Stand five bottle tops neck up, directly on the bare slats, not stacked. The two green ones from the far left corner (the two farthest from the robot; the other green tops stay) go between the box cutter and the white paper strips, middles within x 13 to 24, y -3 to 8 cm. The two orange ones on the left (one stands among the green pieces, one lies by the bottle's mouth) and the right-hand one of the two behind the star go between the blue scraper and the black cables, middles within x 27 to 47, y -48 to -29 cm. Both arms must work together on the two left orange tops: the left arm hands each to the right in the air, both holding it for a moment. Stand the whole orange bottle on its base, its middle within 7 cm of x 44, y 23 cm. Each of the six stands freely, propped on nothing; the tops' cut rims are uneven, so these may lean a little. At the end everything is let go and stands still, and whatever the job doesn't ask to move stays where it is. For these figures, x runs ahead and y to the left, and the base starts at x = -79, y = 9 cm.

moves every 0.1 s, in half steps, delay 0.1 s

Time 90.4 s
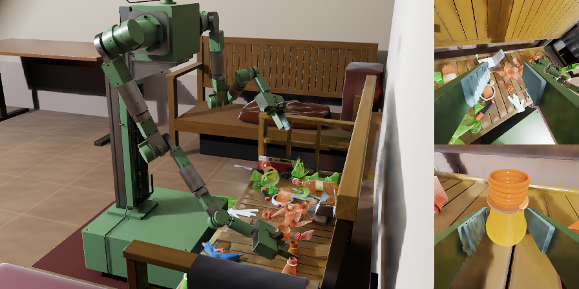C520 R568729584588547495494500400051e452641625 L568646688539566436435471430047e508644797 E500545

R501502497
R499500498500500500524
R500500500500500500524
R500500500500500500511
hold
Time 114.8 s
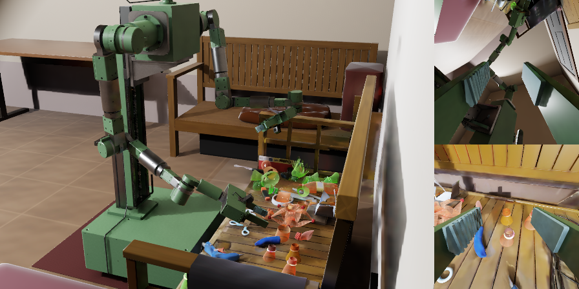C520 R542695585588547495494501400068e412644638 L544646691438505422564445446047e509640769 E500545

L502508499504500499500e503500501
L507528496511500494500e509500508
L516556492521498487500e515500514
L526584495531498479500e524498519
L535606503539500472500e531496523
L548624515545500464500e535494528
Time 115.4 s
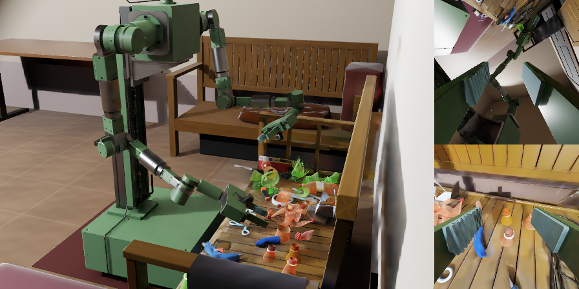C520 R542695585588548495494501400068e412644638 L547661690441527424558450436047e512639772 E500545

L567636534548502454500e541492533
L581638552550506449500e543490534
L600630569550508443500e543488534
L617618587550512436500e542488536
L625594593546518436500e540486535
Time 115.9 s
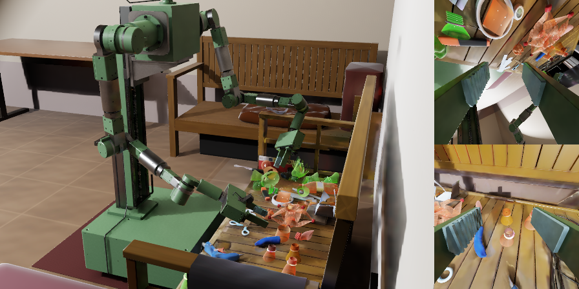C520 R542695585588548495494501400068e412644638 L569697703464580451534462414047e523637780 E500545

L631570592542522437500e539484533
L634544587539524440500e536484532
L623522574534526446500e533484529
L607506559528526452500e527486524
L588498546522522461500e520490521
